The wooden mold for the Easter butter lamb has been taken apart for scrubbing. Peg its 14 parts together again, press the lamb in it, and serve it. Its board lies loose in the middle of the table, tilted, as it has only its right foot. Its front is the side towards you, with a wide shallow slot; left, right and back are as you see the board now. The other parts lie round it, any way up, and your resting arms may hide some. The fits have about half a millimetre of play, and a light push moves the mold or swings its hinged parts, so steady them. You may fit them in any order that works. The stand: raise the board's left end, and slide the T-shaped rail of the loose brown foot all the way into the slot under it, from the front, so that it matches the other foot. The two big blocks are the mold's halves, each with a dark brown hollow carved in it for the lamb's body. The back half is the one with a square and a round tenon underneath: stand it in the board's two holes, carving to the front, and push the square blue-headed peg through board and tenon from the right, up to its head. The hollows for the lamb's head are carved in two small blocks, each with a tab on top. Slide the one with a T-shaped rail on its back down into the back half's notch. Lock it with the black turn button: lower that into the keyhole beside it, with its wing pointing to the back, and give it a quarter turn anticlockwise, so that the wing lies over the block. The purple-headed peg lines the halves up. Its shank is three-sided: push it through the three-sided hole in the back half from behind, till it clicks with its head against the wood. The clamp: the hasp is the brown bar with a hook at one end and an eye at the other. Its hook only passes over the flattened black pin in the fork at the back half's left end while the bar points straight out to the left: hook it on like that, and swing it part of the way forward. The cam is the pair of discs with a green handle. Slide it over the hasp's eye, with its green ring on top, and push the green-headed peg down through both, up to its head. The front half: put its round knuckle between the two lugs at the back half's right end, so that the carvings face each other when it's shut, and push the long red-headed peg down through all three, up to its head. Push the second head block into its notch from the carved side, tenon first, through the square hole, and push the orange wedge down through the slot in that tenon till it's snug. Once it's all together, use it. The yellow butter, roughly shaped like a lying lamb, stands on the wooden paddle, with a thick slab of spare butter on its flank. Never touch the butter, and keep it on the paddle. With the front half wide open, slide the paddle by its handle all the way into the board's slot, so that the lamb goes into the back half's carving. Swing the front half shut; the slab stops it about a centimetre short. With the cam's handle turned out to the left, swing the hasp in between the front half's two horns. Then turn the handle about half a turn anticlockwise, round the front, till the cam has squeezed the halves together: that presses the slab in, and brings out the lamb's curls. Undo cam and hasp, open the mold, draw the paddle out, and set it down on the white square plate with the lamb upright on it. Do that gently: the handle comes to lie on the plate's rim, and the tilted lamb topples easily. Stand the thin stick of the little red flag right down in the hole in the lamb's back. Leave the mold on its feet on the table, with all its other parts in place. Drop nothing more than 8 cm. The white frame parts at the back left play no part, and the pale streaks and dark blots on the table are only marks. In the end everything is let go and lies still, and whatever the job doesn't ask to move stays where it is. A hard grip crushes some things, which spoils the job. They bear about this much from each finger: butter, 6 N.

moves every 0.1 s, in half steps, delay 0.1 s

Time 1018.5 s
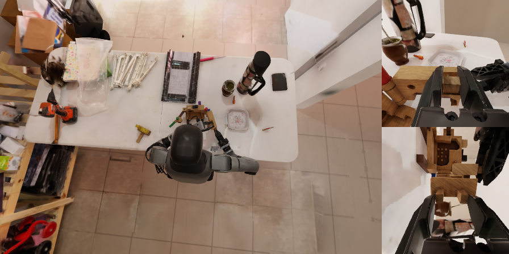C578 R538745300452496588500400496043e574703247 L533729306595515528528506404020e449727268

L508500504
L510500502
L507500502
L507500502
L508500504
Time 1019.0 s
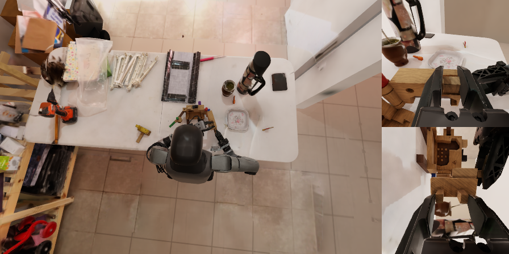C578 R538745300452496588500400496043e574703247 L534729306595514528528506404020e451727269

L510498502
L510498502
L507500502
L508500504
L508498504
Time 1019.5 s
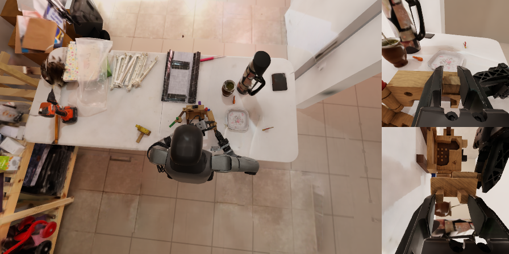C578 R538745300452496588500400496043e574703247 L536729307595515528528506404020e452728270

L508500504
L508500504
L508498504
R497500500 L508500504
R494500499 L508500504
